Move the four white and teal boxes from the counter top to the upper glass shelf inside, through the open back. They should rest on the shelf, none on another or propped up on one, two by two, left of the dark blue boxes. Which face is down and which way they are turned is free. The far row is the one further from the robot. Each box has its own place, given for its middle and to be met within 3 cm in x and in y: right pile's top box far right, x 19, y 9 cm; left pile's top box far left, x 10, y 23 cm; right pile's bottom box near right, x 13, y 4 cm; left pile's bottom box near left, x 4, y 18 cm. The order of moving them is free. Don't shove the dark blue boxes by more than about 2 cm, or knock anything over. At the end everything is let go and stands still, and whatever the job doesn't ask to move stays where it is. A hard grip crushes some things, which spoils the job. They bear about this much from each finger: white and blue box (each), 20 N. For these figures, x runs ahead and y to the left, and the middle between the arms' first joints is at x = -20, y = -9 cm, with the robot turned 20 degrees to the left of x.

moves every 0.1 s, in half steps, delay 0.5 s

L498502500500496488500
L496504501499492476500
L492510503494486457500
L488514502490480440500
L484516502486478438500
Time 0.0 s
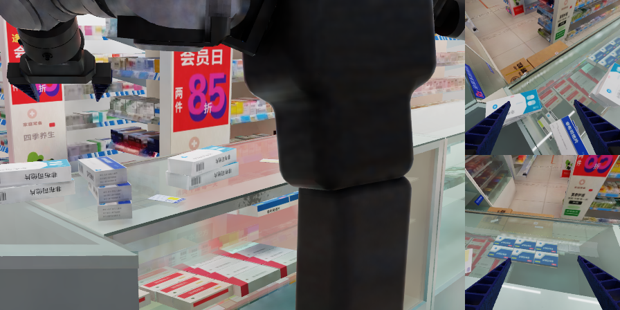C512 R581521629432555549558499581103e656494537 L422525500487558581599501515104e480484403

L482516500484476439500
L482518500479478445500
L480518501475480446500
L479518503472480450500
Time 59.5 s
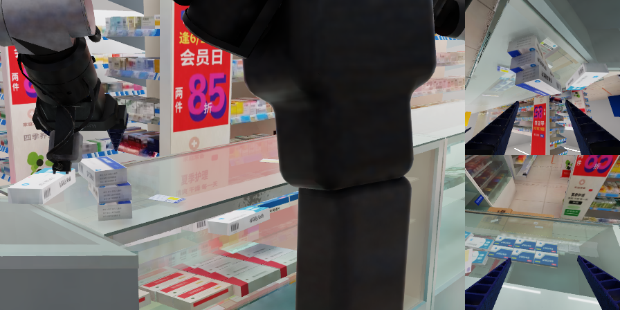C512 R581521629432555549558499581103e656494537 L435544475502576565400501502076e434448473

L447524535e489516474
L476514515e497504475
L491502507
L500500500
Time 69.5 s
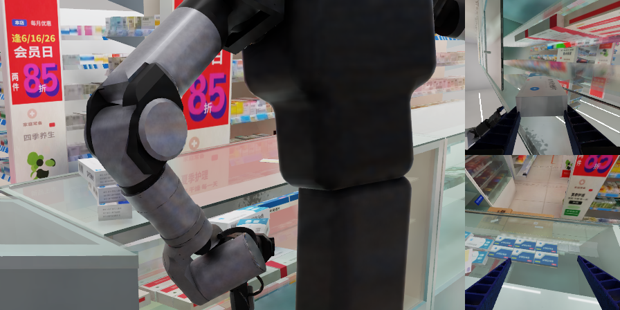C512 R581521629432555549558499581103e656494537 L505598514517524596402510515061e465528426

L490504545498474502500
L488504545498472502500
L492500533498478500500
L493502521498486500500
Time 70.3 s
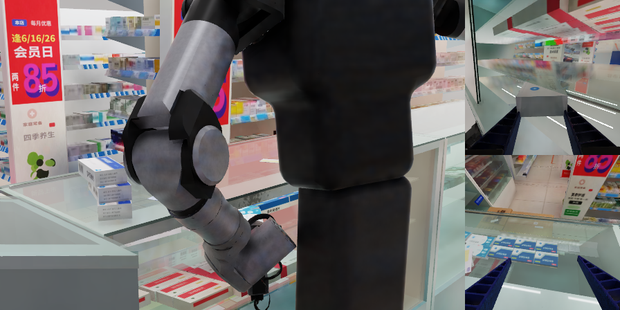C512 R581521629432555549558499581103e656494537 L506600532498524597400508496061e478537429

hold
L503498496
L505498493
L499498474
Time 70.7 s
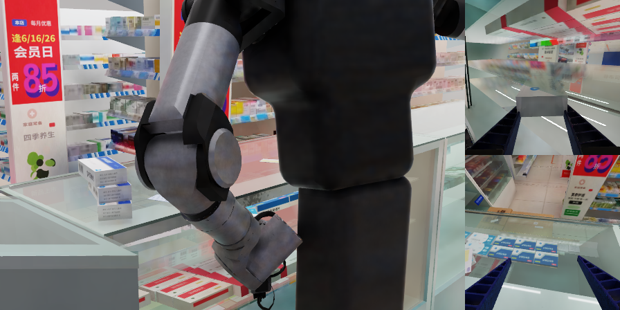C512 R581521629432555549558499581103e656494537 L505600534493524597401508491061e482538430

L494498457
L474498438496502499500
L461496428
L444498432
L441502444498498500500
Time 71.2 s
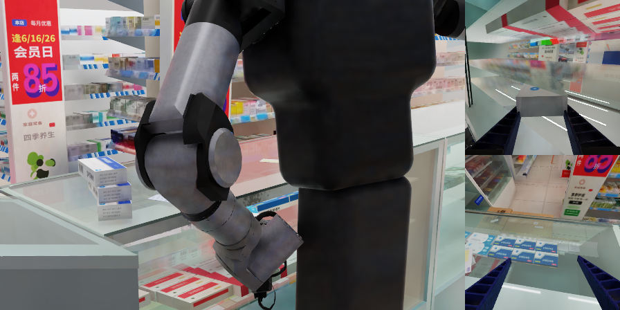C512 R581521629432555549558499581103e656494537 L505600533493524597401508491061e481538429

L439508470496496501500
L446510493496494501500
L462506509496496501500
L478504513498496502500
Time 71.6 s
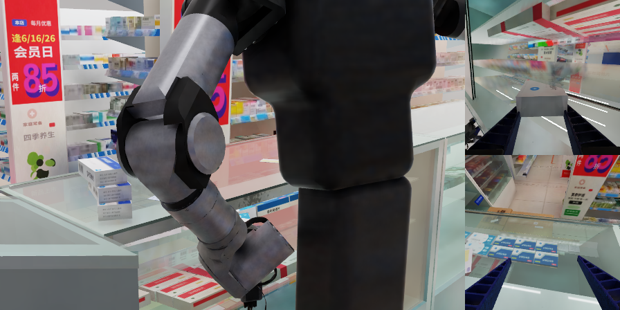C512 R581521629432555549558499581103e656494537 L499599521494525597401509492061e476532425

L489502509500498500529
L496504503500500500529
L494502497499498504519
L491498493501496508500
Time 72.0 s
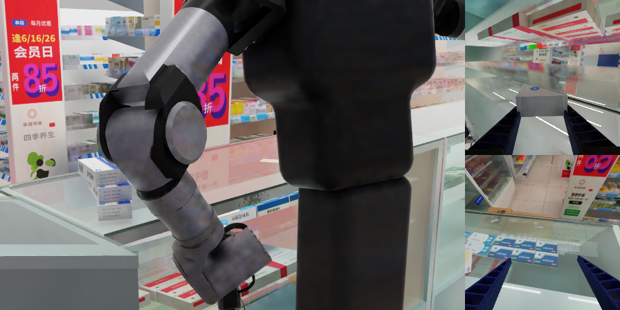C512 R581521629432555549558499581103e656494537 L488600516491527596401508489061e471528423

L477498491501486510500
L463500491500478512500
L450504497499470508500
L441506502498466502500
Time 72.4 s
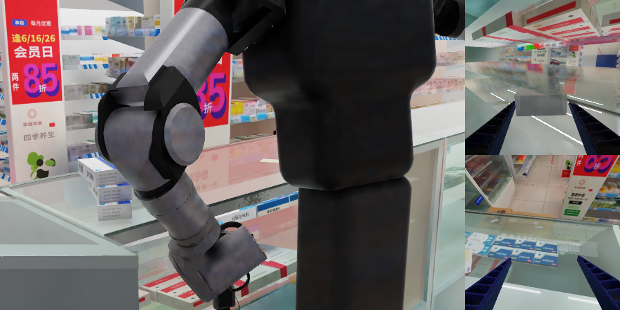C512 R581521629432555549558499581103e656494537 L486601517490527596401507488088e470529423

L440506508498464500500
L442504511498464500500
L444506515500468498494
L445506517500472500494
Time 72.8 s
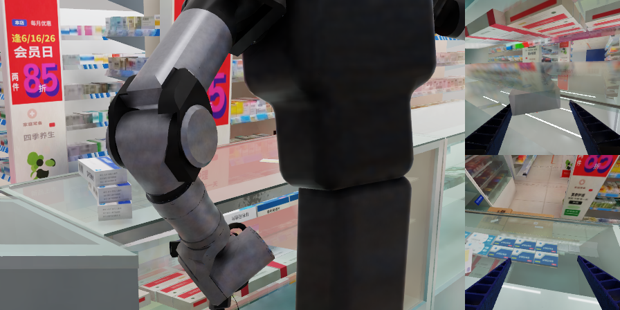C512 R581521629432555549558499581103e656494537 L481600516477526594403501476089e475530422

L447506519500476500488
L449506522500478500489
L461504517500484500490
L476504511500490500495
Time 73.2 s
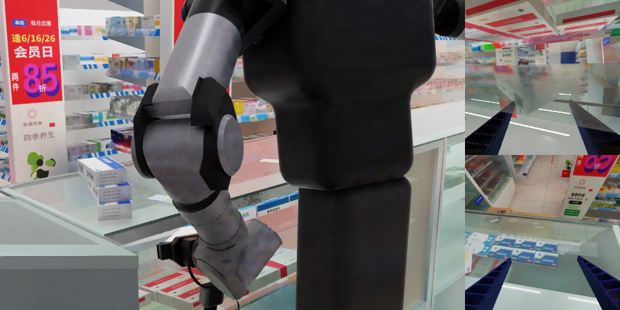C512 R581521629432555549558499581103e656494537 L469602518455527585412500453088e483533423

L488504502
L496502501
hold
hold
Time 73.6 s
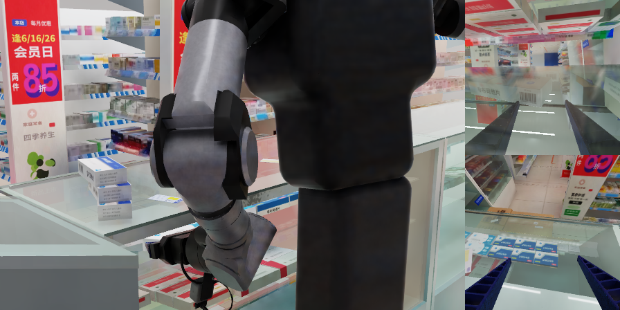C512 R581521629432555549558499581103e656494537 L459603521442527577420500440075e488537426

L505500491
L513498479
L530494457498504498500
L540490441496508497500
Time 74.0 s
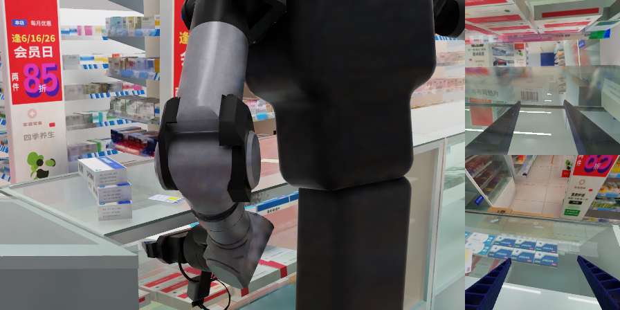C512 R581521629432555549558499581103e656494537 L457603523439527575423500437070e489538427

L553490422494510497500
L560486413497510496500
L557490417497508496500
L550490428496508497500
L535494450496506499500
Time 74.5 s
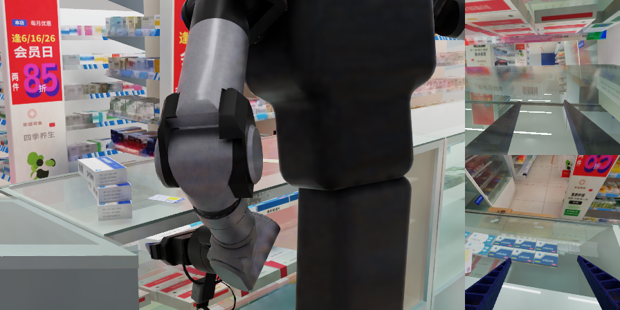C512 R581521629432555549558499581103e656494537 L460602517440528575422500438070e489535424

L523498465
L510498485
L505502493
hold
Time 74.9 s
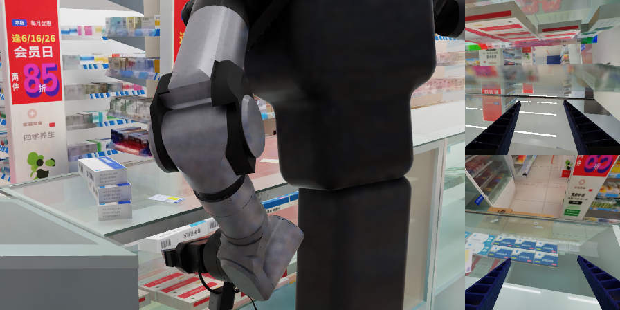C512 R581521629432555549558499581103e656494537 L470600503445530578418501442070e489527417

hold
hold
hold
hold
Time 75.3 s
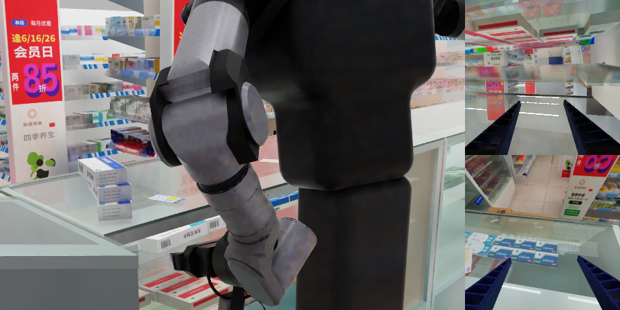C512 R581521629432555549558499581103e656494537 L475599496447531579417500444070e490524414

hold
hold
hold
hold
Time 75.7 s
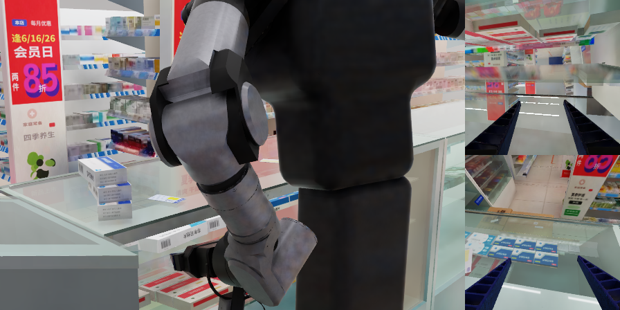C512 R581521629432555549558499581103e656494537 L475599496447531579417500445070e490524414

hold
hold
hold
hold
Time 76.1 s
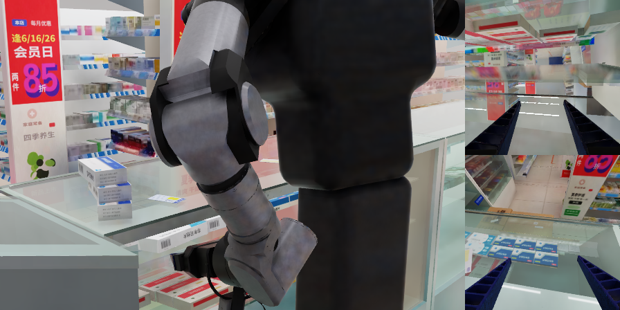C512 R581521629432555549558499581103e656494537 L475599496447532579417500445070e490524414

hold
hold
hold
hold
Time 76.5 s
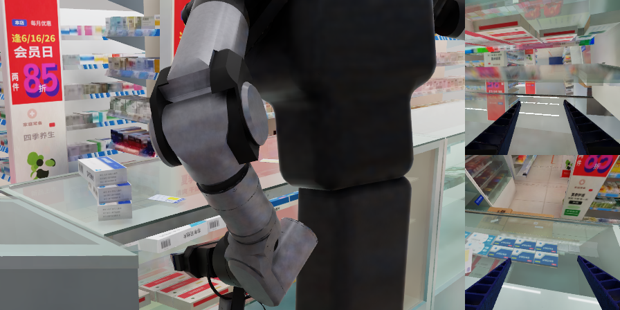C512 R581521629432555549558499581103e656494537 L475599496447532579417500445070e490524414

done
